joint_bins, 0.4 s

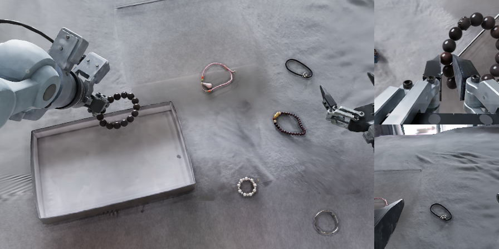R joints -77 46 51 119 46 -34 -11, 542 -334 143, 93 26 -27, 27 -96 1, 101. L joints 101 69 -45 -104 -138 25 5, 523 148 80, 29 -21 -93, -54 -84 2, 14. Camera 152 -1 862, 38 -3 -92, -2 -100 2

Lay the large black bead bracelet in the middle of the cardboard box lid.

128 128 128 128 128 128 128 255 109 118 142 73 102 95 92 0
